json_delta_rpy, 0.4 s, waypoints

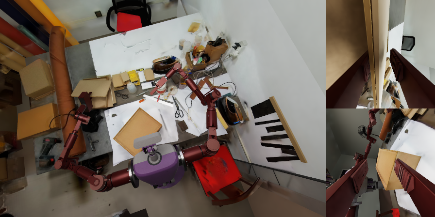R 535 -106 315, -44 86 -26, 33 -11 -94, 46. L 748 439 153, 77 -22 -60, 57 -19 80, 28. Camera 139 -80 1417, 22 -7 -97, -29 -96 0

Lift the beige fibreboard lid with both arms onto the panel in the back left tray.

{"right": {"position": {"x": 0.0, "y": 0.0, "z": 0.1}}, "left": {"position": {"x": -12.9, "y": 4.9, "z": -18.5}, "rotation": {"roll": 2.6, "pitch": 6.4, "yaw": 0.2}, "grip": 0.66}}
